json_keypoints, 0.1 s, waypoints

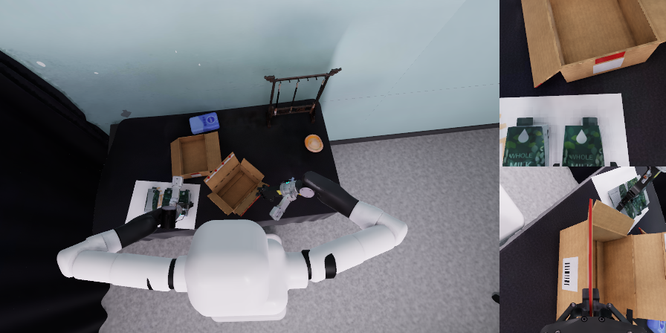R 298 -83 141, 4 77 -63, 54 52 67, 4. L 305 293 43, 43 2 -90, -13 -99 -9, 66. Camera 31 -42 1264, 34 -1 -94, -6 -100 -1
{"right": {"points": [293.4, -175.9, 216.9, 291.6, -89.3, 132.9, 304.5, -76.9, 148.9]}, "left": {"points": [253.6, 290.7, 150.9, 299.6, 250.9, 38.9, 311.0, 335.4, 46.3]}}

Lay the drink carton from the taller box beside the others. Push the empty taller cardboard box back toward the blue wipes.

{"right": {"points": [298.9, -205.9, 216.4, 310.2, -118.6, 134.2, 322.2, -109.9, 147.6]}, "left": {"points": [264.0, 290.0, 181.1, 309.8, 249.9, 69.0, 321.3, 335.1, 76.5]}}
